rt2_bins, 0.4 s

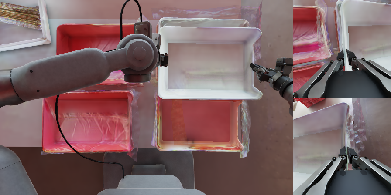R 452 -393 181, 56 20 -81, -1 -97 -25, 8. L 454 -35 211, 13 -23 -96, -3 -97 23, 9. Camera 296 14 933, 4 0 -100, 0 -100 0

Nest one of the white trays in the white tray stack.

0 178 127 84 128 128 128 255 178 127 84 128 128 128 255
